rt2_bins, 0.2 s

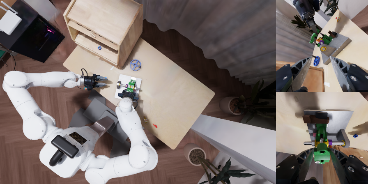R 449 -56 152, 46 19 -87, -38 92 0, 44. L 394 138 124, 52 -79 -32, -59 -7 -80, 53. Camera 429 -148 1280, 4 3 -100, 58 -81 0

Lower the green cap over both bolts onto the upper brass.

0 128 128 126 128 128 128 255 128 128 128 128 128 128 97
